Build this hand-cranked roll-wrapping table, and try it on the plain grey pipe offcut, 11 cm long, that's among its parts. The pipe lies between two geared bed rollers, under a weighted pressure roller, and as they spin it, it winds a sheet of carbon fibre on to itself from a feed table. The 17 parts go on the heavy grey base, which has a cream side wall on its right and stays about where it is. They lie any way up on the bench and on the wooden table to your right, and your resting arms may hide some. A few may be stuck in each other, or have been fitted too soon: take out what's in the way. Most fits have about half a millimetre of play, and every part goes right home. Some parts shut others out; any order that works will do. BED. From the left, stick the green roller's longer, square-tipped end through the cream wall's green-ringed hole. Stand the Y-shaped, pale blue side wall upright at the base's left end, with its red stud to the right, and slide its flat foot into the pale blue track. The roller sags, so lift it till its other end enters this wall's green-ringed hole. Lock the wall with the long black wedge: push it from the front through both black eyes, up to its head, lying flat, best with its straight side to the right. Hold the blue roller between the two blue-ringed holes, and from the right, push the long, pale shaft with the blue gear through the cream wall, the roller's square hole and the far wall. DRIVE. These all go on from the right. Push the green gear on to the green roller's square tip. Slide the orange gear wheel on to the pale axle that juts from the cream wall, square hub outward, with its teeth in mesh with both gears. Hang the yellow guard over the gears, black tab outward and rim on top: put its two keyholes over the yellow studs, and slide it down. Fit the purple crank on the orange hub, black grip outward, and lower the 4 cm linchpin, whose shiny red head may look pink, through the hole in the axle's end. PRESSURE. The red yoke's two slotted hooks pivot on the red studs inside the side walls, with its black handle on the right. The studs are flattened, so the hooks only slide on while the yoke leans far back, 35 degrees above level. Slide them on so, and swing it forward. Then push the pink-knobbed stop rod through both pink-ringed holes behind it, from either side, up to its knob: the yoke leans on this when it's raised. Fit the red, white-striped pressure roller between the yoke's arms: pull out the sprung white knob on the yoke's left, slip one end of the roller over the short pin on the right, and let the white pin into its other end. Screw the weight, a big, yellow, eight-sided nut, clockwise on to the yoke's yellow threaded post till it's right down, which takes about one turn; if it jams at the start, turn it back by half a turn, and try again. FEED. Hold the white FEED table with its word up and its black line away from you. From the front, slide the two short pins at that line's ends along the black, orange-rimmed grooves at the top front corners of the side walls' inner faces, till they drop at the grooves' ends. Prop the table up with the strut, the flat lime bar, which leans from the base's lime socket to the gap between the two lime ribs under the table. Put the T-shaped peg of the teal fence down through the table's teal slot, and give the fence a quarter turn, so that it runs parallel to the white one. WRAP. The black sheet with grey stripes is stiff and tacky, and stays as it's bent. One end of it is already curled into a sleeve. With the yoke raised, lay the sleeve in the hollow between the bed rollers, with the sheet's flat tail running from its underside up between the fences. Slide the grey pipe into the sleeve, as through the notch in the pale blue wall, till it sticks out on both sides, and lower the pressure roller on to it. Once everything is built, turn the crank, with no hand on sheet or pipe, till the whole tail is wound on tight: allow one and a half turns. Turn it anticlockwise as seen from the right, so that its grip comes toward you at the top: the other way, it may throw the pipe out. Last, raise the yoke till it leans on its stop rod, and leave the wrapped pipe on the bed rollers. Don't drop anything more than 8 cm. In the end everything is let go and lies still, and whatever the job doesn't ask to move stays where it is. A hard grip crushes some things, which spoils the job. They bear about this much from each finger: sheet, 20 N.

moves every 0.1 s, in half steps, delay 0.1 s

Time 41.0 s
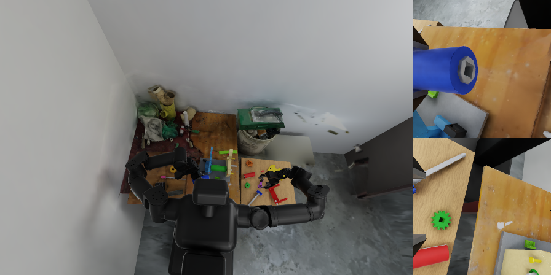C562 R605830331444581484479505598063e636728283 L502814338546587484484526595044e408754333

R502530481498476490500 L531438525503508497490
R503530483496478491500 L535436528503508497490
R504530485497478488500 L538434529501510497490e532442540
R504530485497478488500 L538436529503510497490e530434537
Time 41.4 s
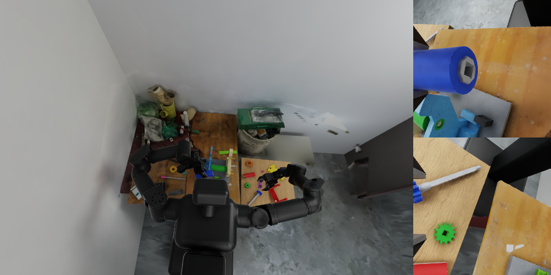C562 R606837328454585474464509593063e634728290 L508802343546587482490525596044e415747340

R505528487497478488500 L541472536504510498490
R509528487496476486500 L552502540502514499490
R508526490497478488500 L552512535502514499490
R509526491497478488500 L552514535503514501490e551470525
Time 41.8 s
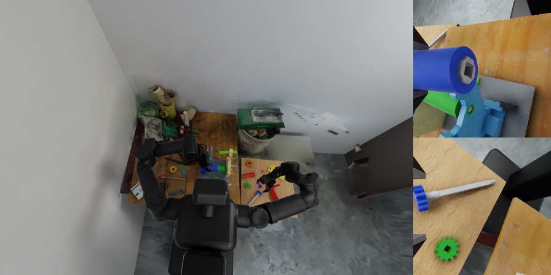C562 R607842325466588466451514586063e631729296 L517801352545587481498523597044e424741346

R511526490496478486500 L550520536503514503490e556468525
R510522493497480488500 L544520537503512503490
R506514495498488492500 L528512518501508502490
R506512495499490494500 L524508513503506501490
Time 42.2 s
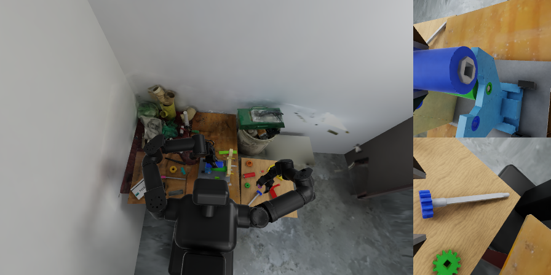C562 R609846324478589461442520579063e629730302 L525805359542589479505521598044e433737350

R506512495497488495500 L528506513503508501490
R505512496497490495500 L528506513501508502490
R505510497499492494500 L523504511501506502490
R505508496500494496500 L517504508501504502490
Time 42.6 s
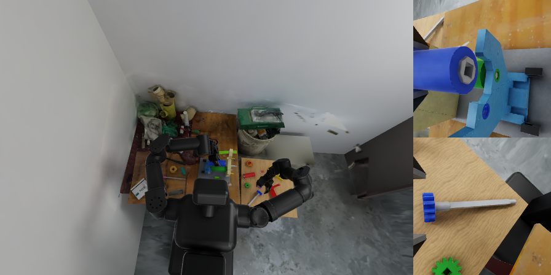C562 R610849323484590459438523575063e628730304 L529807363539590479508519598044e439736351

R501506497499494498500 L515502504501504502490
R504506498498494496500e492498515 L514500502
R504504498498494496500 L514498502500504500490
R504502500 L512498503
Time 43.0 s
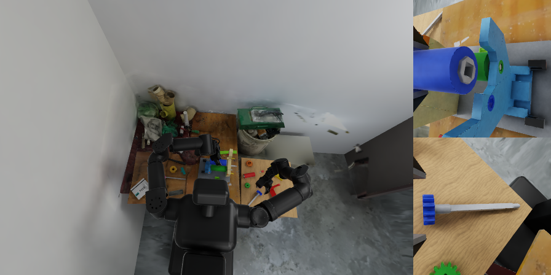C562 R611850323487590458436525572063e627731305 L531808364538590480509518598044e443736352

R503502501499496498500 L512498501500504500490
R503504501 L512500501
R502504499 L510498498
L507496497
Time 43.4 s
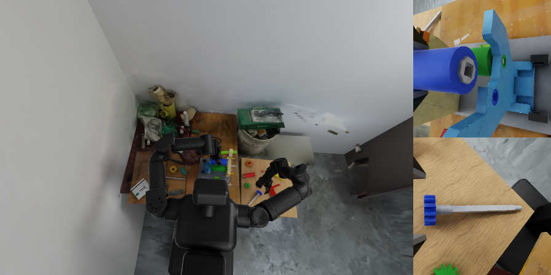C562 R611850323488590457435526572063e626731306 L533809366537591480510518598044e444735352

L505494496
L504494494
L504494494
L504496494
L505496496
L503496497
L503498497
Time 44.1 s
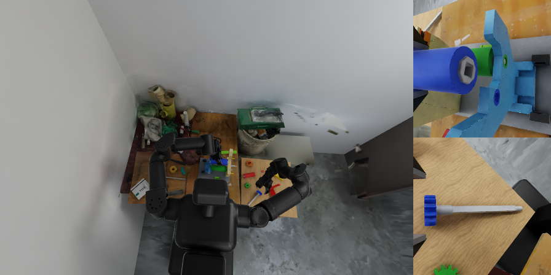C562 R611850323488590457435526571063e626731307 L533809365537590479511518598044e445735352

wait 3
R497518495500498500500
R493532490
R492534488
R494528492498498501500
R496518495
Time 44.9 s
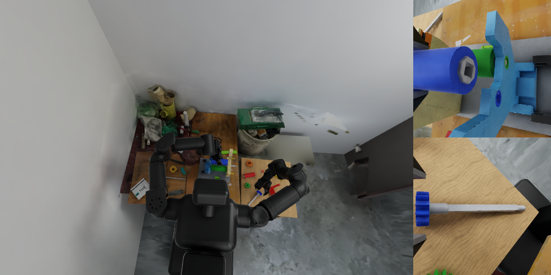C562 R610857321489589457434526570063e624734309 L533808365537590479511518598044e445735352

R496514495
R498512496
R498512496
R498512496
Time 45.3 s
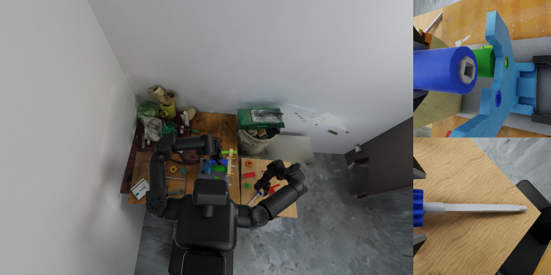C562 R610859320489589456433526570063e623737310 L533809365537590479511518598044e445735352

R498512496
R498512496
R498508496
R499504498500500500464
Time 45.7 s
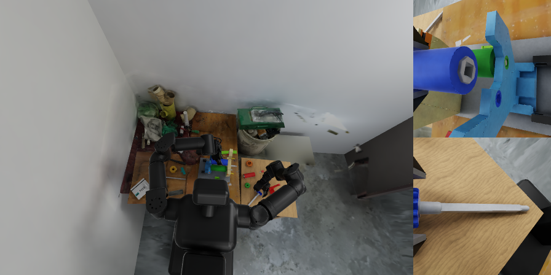C562 R609861319489589456433526570063e623738310 L533809365537590479511518598044e445735352

R498502501500500500464
R499500503500500500475
R497500503500500500484
R497500503500502500484
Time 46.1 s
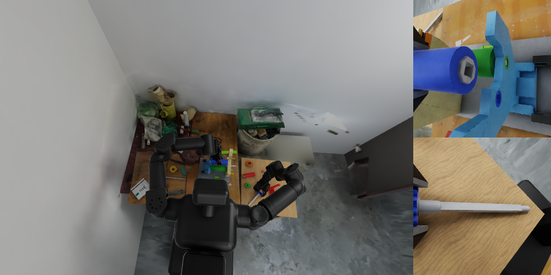C562 R609862319489589456433526569044e622738310 L533809365537590479511518598044e445735352

R499500503501502502484
R501500502
hold
hold
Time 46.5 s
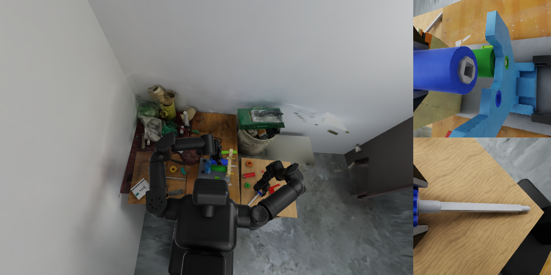C562 R609862319488589456433526570044e623737310 L533809365537590479511518598044e445735352

hold
R500476500 L500510500
R499450503 L501520502
R494438525503512501490 L499526503
R488440541503522503490 L496526502501500502490
R490450540502520504490 L498520501
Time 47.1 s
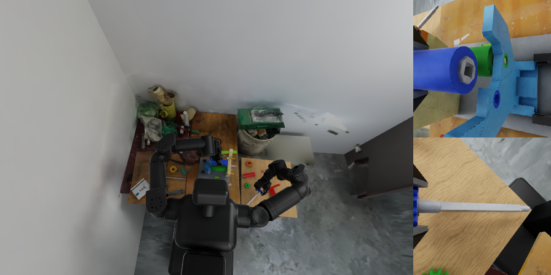C562 R608851322484589457439525575044e626732306 L534812365537590479512518598044e445737352

R490450540502518504490 L499520503
R488446545502522504490 L499520503503498501490
R486446546503522503490 L496520502
R486446546503522503490 L500516500
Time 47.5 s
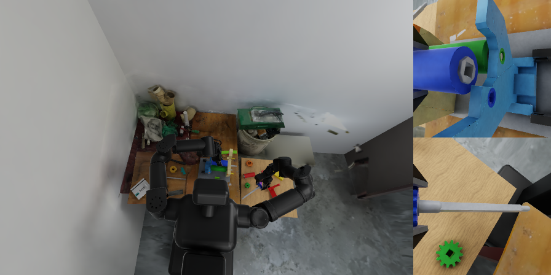C562 R606841330476589460451524584044e629727302 L534816365537591480511517598044e446739352

R484442547502524504490 L502516504
R488446545503522503490 L503514505
R488446545504520505490 L502512508
R486442546503522505490 L501510511
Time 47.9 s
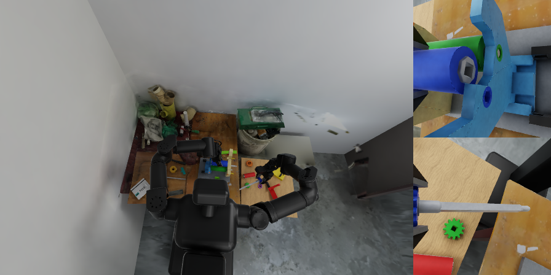C562 R603830338468588466465523591044e631723299 L534818366537591480511517598044e447740351

R487446548502522504490 L501510513
R486446546503522503490 L501510513
R486442546503524503490 L502510514
R485444544502522504490 L501508513
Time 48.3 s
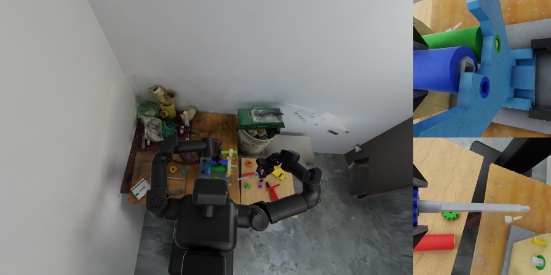C562 R600819347460588472481522596044e632720297 L534820368537591480511517598044e448740351

R485466553503524505490 L502510514
R484486556504528505490 L501512517
R491496537503518501490 L501508513
R492512521501512502490 L500504504
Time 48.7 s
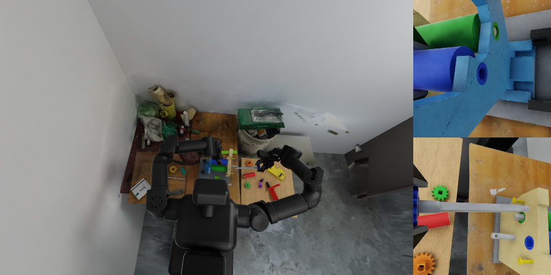C562 R598814357454587481497520598044e631718297 L535822371537591480510517598044e449741351

R492522521501512502490
R494526516498508501490
R496520515498506501490
R497516512500506500490
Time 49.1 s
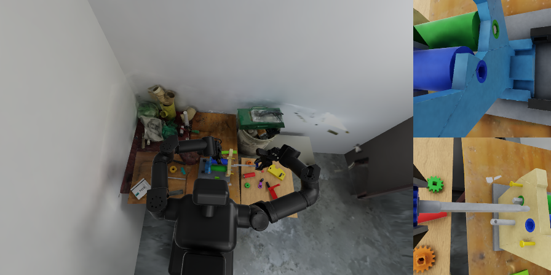C562 R597819360452586484504520598044e630719300 L535822371537591480511517598044e449741351

R496512511500506500490
R495510509
R497510508501502502490
R497508508501504502490
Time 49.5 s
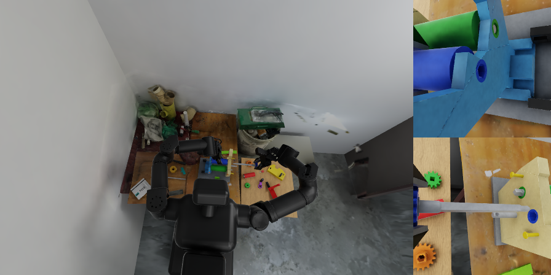C562 R596821362451586486507520598044e629721302 L535822371537591480511517598044e449741351

R497508508
R497508508500502500490
R498504505 Le501510497
Le501510497
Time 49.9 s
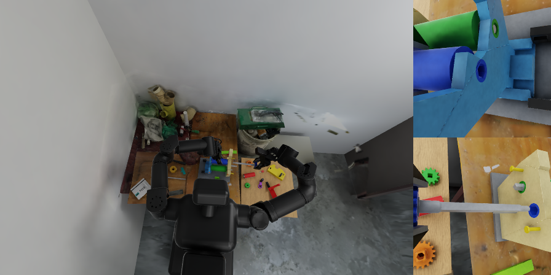C562 R596823363450586487509520597044e628721303 L534822371537591481511516598044e449741351

R497498503
R497498503
hold
hold
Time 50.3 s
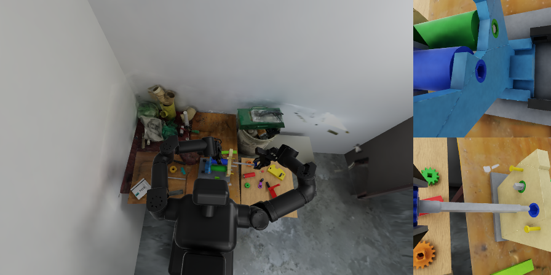C562 R596822363450586487509520598044e628721304 L535822371537591480511517598044e449742351

hold
hold
hold
R500508500502502504490
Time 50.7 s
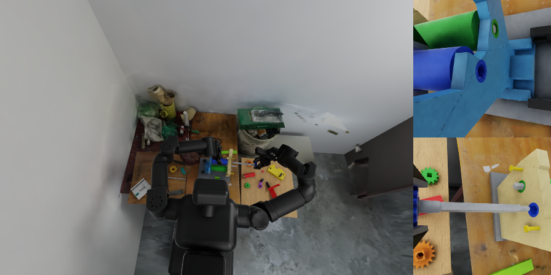C562 R596822363450586487509520598044e628722304 L535822371537591480511517598044e449742351

R500518500502502508490 L501500502
R491516495
R480508496
R470500501
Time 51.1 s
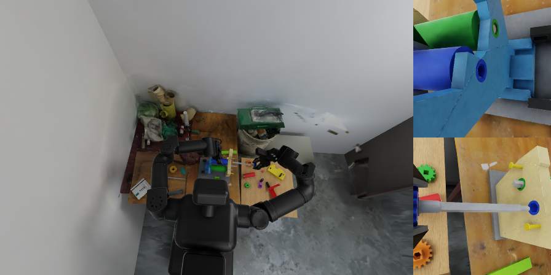C562 R594825363447584488509520598044e628723305 L535822371537591480511517598044e449742351

R470498503
R481498502
R483498501
R483500501
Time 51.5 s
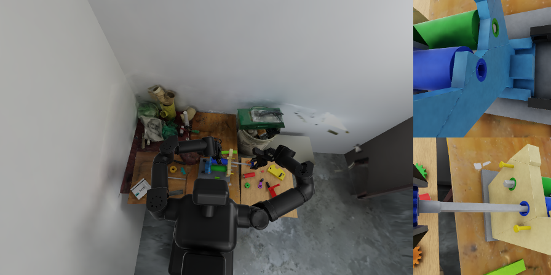C562 R590825364447584488509520598044e627723306 L535822371537591480511517598044e449742351

R481498502
R489500501
R489500501
R489500501
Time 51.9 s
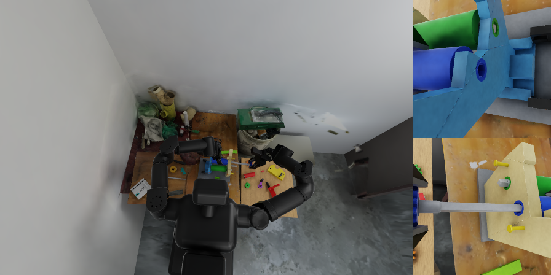C562 R587825364447584488509520598044e627722306 L535822371537591480511517598044e449742351

R491498500
R491498500
R489500501
R489500501
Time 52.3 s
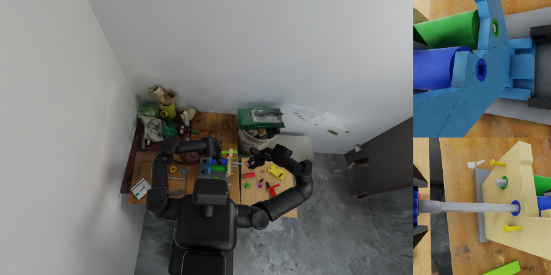C562 R585825364447584488509520598044e626722307 L535822371537591480511517598044e449742351

R496498500
hold
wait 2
R493500499
R488500499
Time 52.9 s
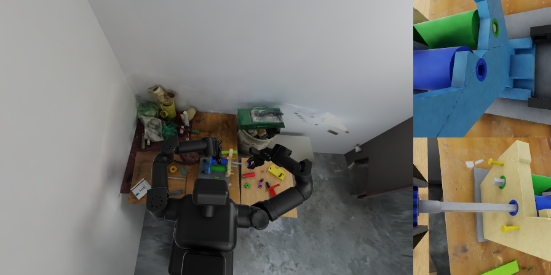C562 R584825364447584488509520598044e626722307 L535822371537591480511517598044e449742351

R487498501
R487498501
R486500502
R485500500
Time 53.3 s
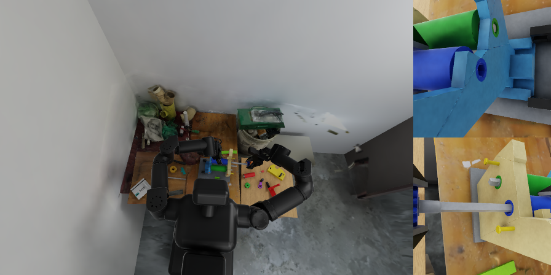C562 R582824365447584488509520598044e626722308 L535822371537591480511517598044e449742351

R487500500
R487500500
R491500500
R496500500
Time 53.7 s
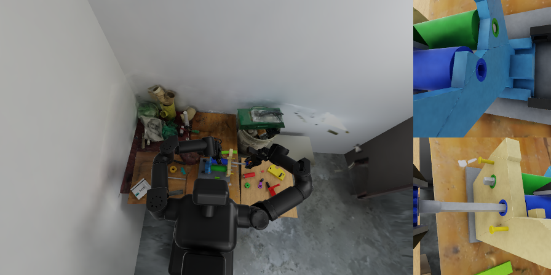C562 R580824365447584488509520598044e625722309 L535822371537591480511517598044e449742351

hold
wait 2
R478500501
R460500503
R451500503
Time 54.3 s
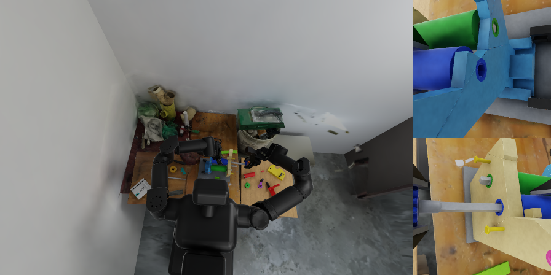C562 R576824366447584488509520598044e624721310 L535822371537591480511517598044e449742351

R453500502
R455500503
R461500502
R470502501
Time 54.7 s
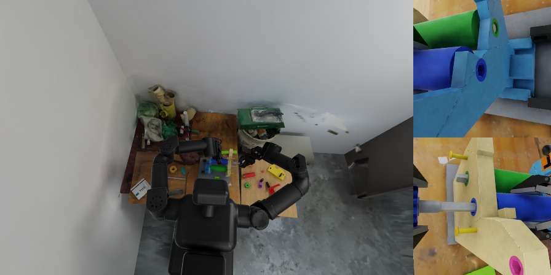C562 R567824367447584488509520598044e622720313 L535822371537591480511517598044e449742351

R484502499
R488502497
R486502498
R484502499
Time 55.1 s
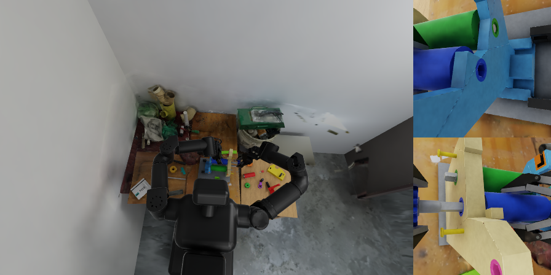C562 R564824367447584488509519598044e621720315 L535822371537591480511517598044e449742351

R486502498
R486502498
R486502498
R486502498
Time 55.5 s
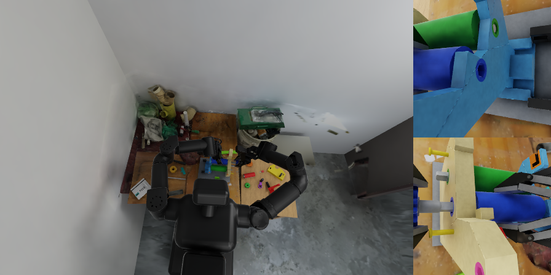C562 R561824367447584488509519598044e620720316 L535822371537591480511517598044e449742351

R492502497
R497502497
R498502496
R498502496
R498502496
R498502496
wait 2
R499500498500498500514
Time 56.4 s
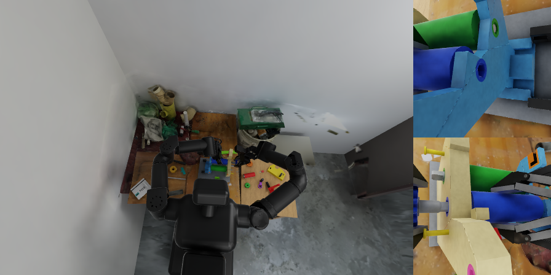C562 R560824367447584488509519598044e619720317 L535822371537591480511517598044e449742351

R499500498500498500509
R500500500500500500506
R503498505
R523498502
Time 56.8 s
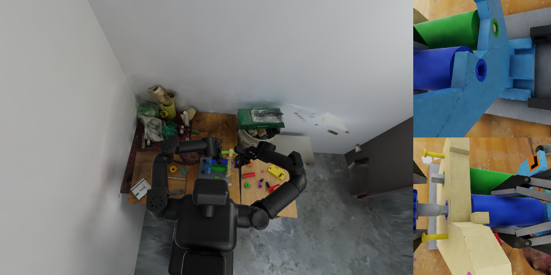C562 R560824366447584487508520598053e620720316 L535822371537591480511517598044e449742351

R544498499
R552492502
R546486503
R527490505502502499460
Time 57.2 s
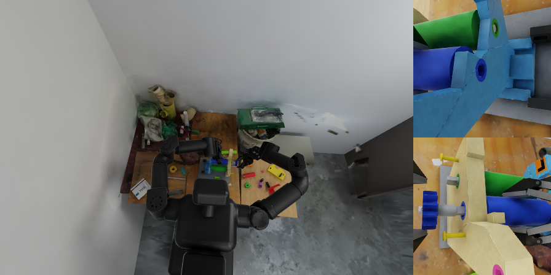C562 R567822366447584487508520598053e622720314 L535822371537591480511517598044e449742351

R513498505500502500460
R505500502499500498471
R503502501499500498490
R492502502
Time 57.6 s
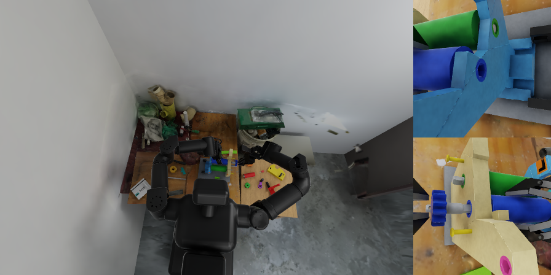C562 R568822366447584487508520598012e622720313 L535822371537591480511517598044e449742351

R485500505
R479500503
R479500503
R483502501
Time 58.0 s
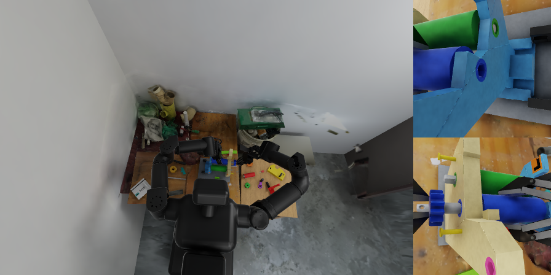C562 R563822367447584487508520598012e621719315 L535822371537591480511517598044e449742351

R486502502
R487502501
R487500501
R492502502
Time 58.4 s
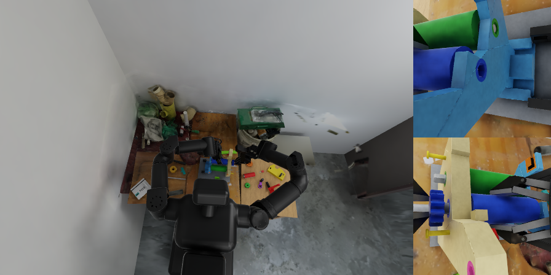C562 R560822367447584487508520598012e619719316 L535822371537591480511517598044e449742351

R492502502
R492502502
R490500502
R492498502
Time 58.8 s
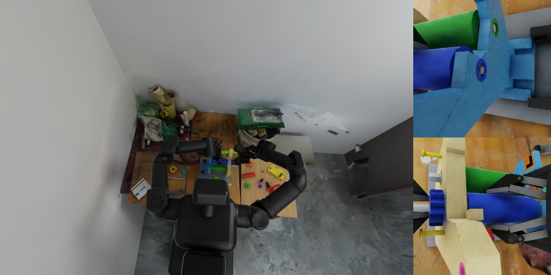C562 R559822368448584487509520598012e619719317 L535822371537591480511517598044e449742351

R492498502
R492498502
R492496502
R491496500
R492496502
R492496502
R491496500
R491496500
R492496502
R492496502
R492496502
R492496502
R520490495 L500500500500500500514
R547482492501502502500 L500500500500500500507
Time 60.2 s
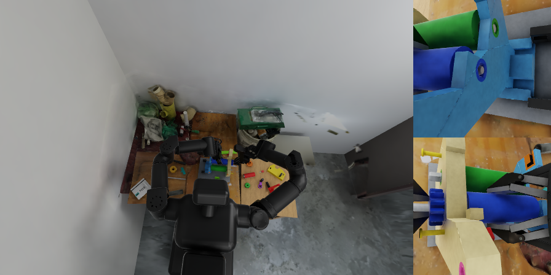C562 R559822367447584487508520598012e620719315 L535822371537591480511517598045e449742351

R560488472497514503500
R550496450494522505500
R534502455494518505500
R525502453494520507500
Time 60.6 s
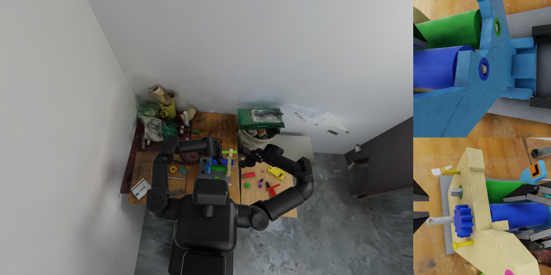C562 R569820359443582490517524596012e627719304 L535821371537591480511517598050e449742351

R523504441493526510500
R523506445493522508500
R515506447493522510500 L489476505
R509506439495526513500 L481450511
